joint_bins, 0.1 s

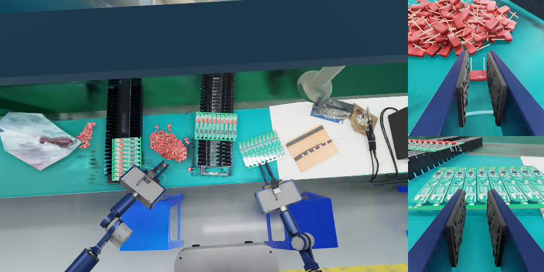R joints -99 92 80 -88 47 5 -53, 568 -158 16, 94 25 -24, 26 -97 0, 18. L joints -109 -56 140 -93 -34 25 -2, 596 242 17, 62 -55 -56, -66 -76 1, 15. Camera 446 88 1162, 22 -1 -97, -6 -100 0

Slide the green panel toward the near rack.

129 132 129 130 126 126 126 52 128 128 128 128 128 128 128 0
